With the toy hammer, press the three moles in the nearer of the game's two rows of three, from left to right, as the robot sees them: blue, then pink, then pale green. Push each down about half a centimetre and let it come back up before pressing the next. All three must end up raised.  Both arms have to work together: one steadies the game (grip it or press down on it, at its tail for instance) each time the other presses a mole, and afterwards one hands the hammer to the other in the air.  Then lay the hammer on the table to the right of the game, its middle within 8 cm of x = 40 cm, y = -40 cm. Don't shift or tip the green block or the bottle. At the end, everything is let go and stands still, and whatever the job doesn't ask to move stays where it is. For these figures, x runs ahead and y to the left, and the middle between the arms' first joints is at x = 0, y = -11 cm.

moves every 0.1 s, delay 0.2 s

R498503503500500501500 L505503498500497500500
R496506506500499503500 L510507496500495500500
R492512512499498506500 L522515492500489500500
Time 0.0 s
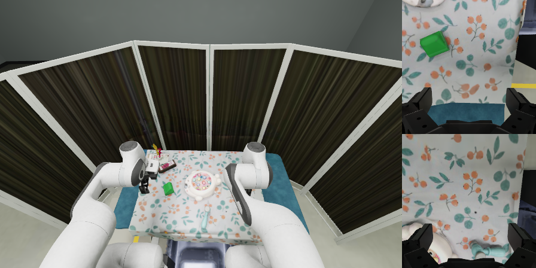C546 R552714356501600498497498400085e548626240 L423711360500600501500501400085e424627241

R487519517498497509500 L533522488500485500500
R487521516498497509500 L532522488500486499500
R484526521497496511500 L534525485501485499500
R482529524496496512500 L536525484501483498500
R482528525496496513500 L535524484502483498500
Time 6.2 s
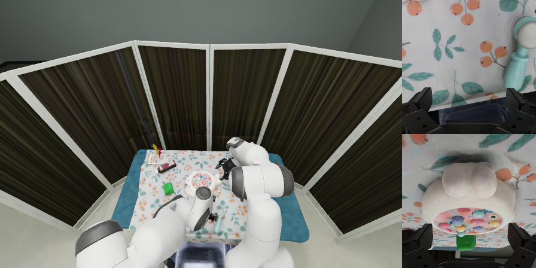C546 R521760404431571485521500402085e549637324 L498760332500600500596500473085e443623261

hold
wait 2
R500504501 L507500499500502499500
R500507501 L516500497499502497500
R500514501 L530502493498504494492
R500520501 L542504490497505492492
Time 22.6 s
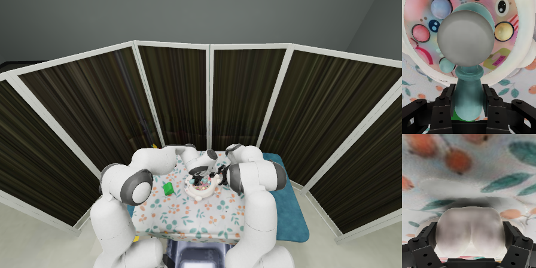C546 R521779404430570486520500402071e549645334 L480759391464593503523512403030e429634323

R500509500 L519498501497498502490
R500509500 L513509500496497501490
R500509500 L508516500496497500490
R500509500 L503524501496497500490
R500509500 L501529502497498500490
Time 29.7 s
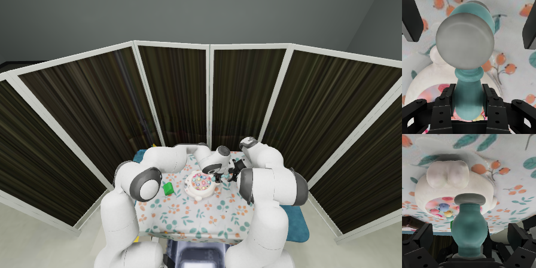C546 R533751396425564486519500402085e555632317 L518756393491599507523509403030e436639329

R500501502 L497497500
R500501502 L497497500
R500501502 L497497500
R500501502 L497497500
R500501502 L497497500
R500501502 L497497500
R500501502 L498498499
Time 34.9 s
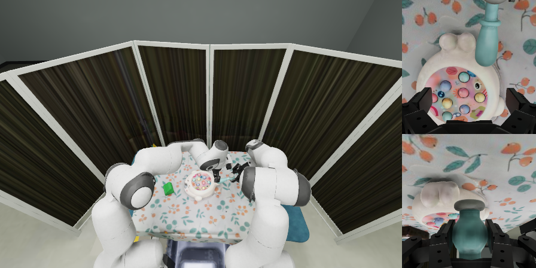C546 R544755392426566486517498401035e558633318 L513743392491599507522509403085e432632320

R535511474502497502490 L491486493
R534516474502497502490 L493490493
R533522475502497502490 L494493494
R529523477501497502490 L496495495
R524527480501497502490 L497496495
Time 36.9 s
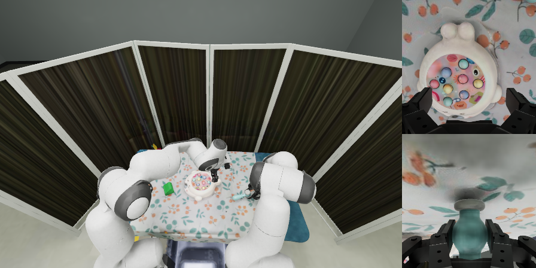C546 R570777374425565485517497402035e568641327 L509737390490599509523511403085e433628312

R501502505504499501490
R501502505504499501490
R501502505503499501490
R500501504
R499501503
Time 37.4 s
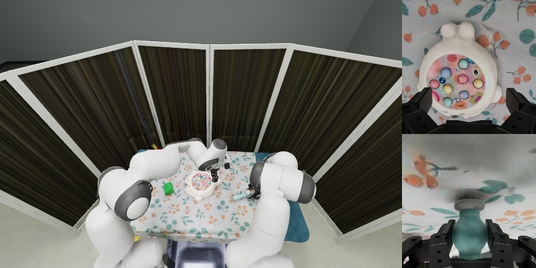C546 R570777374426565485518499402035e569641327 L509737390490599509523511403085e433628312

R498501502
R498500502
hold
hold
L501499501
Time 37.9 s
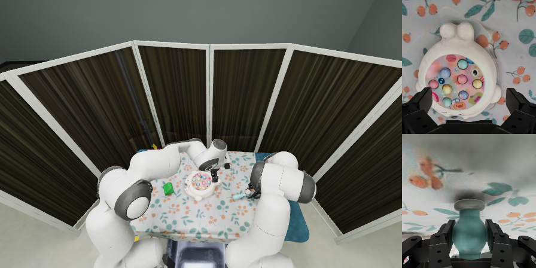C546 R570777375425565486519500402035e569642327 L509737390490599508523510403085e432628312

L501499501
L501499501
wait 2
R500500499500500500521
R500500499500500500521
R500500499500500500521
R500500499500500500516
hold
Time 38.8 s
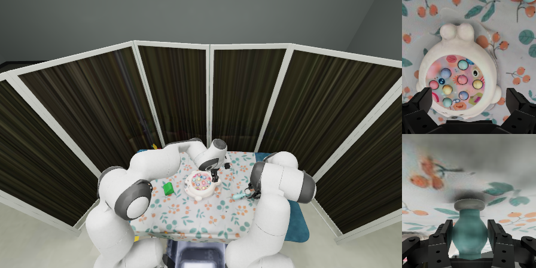C546 R570777375425565486519501402047e569642327 L510737390490599508523510403085e432628313

hold
hold
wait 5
R506495501500500500529
R511490502500500500529
R525478505500500500528
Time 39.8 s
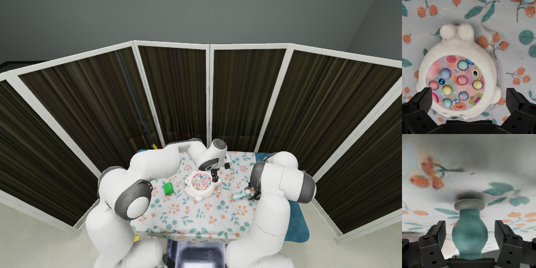C546 R570777375425565486519501402057e570642327 L510737390490599508523510403085e432628313

R538466507500500501516
R545457507
R548454506
R538460503497498499500
R528468501496498499500
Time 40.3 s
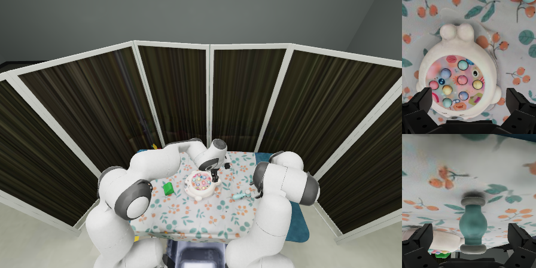C546 R582769378424564490517504401085e572642326 L510737390490599508523510403085e432628313

R514479498495498498500
R505487496495498499500
R501492494495497499500
R500493493495498499500
R500493494495498498500
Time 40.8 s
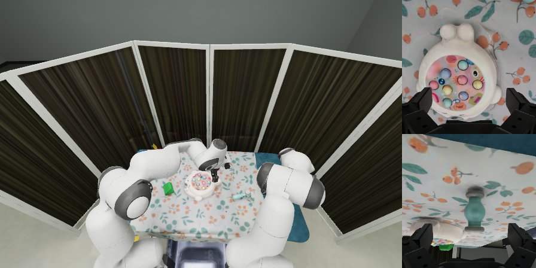C546 R589763380424564491516505401085e575641324 L510737390490599508523510403085e432628313

R501493494495498498500
R500493496496498499500
R499494498
R499496500
R499498500
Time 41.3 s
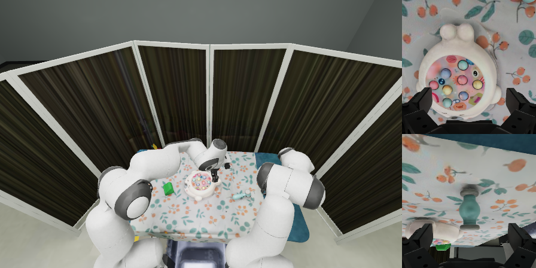C546 R589762378424564486518501402085e574641324 L510737390490599508523510403085e432628313

hold
hold
hold
hold
hold
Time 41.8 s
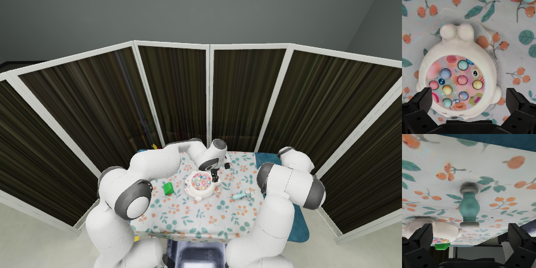C546 R589761379425564486519500402085e574641323 L510737390490599508523510403085e432628313

hold
hold
hold
hold
hold
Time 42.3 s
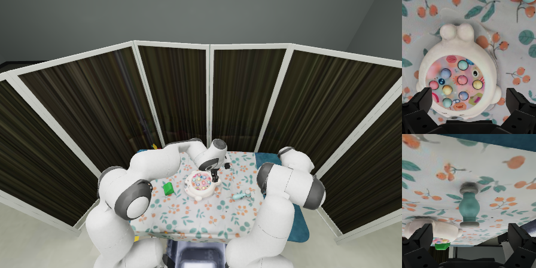C546 R589761379425564486519500402085e574641323 L510737390490599508523510403085e432628313

hold
hold
hold
hold
hold
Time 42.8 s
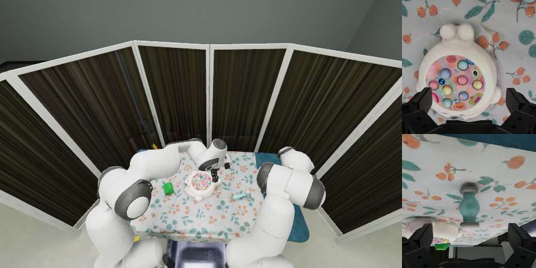C546 R589761379425564486519500402085e574641323 L510737390490599508523510403085e432628313

done
